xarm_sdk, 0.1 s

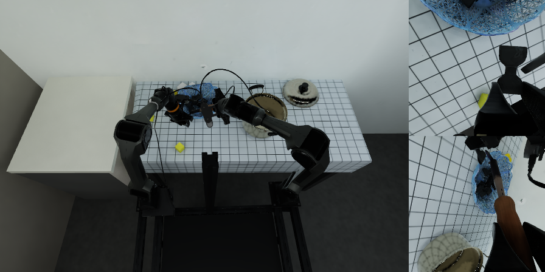R 322 -7 264, 56 23 -79, 75 26 61, 30. L 333 145 116, 0 -27 -96, -40 -88 25, 33. Camera -197 43 1008, 46 1 -89, -3 -100 -2
right.set_servo_cartesian([321.7, -7.1, 263.7, 142.4, -1.4, 110.4])
right.set_gripper_position(253)
left.set_servo_cartesian([332.8, 145.4, 115.8, 165.4, -6.0, -22.6])
left.set_gripper_position(281)

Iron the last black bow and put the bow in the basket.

right.set_servo_cartesian([318.6, -6.8, 247.9, 143.2, -0.9, 110.8])
right.set_gripper_position(0)
left.set_servo_cartesian([332.8, 145.5, 115.8, 165.3, -6.1, -22.5])
left.set_gripper_position(0)
